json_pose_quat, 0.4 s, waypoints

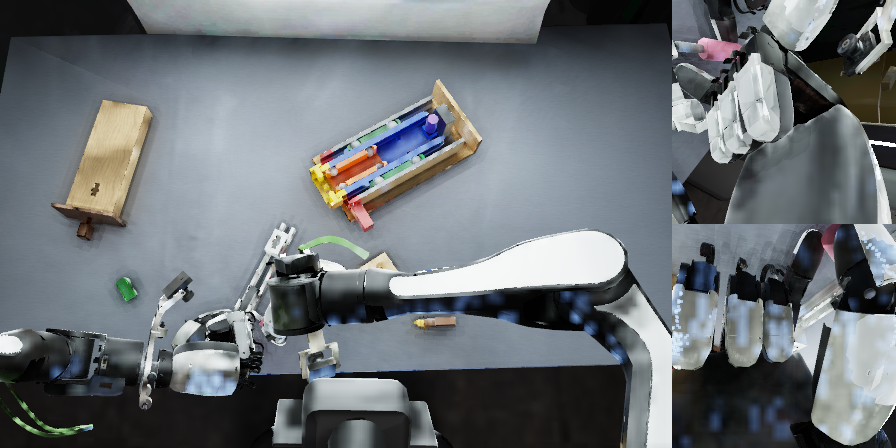R 248 105 29, -29 69 -67, -64 38 67, 12, tips 39 90 67, 40 53 73, 25 72 4, 39 72 -9, 55 69 -26. L 261 174 24, 30 -11 -95, -40 -92 -2, 10, tips 31 -86 66, 31 -52 66, 17 -69 6, 32 -69 -7, 46 -70 -20. Camera 155 8 867, 29 2 -96, 0 -100 -2
{"right": {"position": [0.248, 0.105, 0.029], "rotation": [0.010, -0.380, 0.829, 0.409], "gripper": 0.012, "thumb": [0.039, 0.090, 0.067], "index": [0.040, 0.053, 0.073], "middle": [0.025, 0.072, 0.004], "ring": [0.039, 0.072, -0.009], "little": [0.055, 0.069, -0.026]}, "left": {"position": [0.261, 0.174, 0.024], "rotation": [0.021, 0.966, -0.202, 0.159], "gripper": 0.010, "thumb": [0.031, -0.086, 0.066], "index": [0.031, -0.052, 0.066], "middle": [0.017, -0.069, 0.006], "ring": [0.032, -0.069, -0.007], "little": [0.046, -0.070, -0.020]}}

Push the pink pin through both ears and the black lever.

{"right": {"position": [0.250, 0.101, 0.028], "rotation": [0.000, -0.406, 0.815, 0.412], "gripper": 0.000, "thumb": [0.039, 0.091, 0.067], "index": [0.040, 0.052, 0.073]}, "left": {"position": [0.260, 0.173, 0.025], "rotation": [0.028, 0.966, -0.206, 0.154], "gripper": 0.000, "thumb": [0.031, -0.087, 0.066]}}
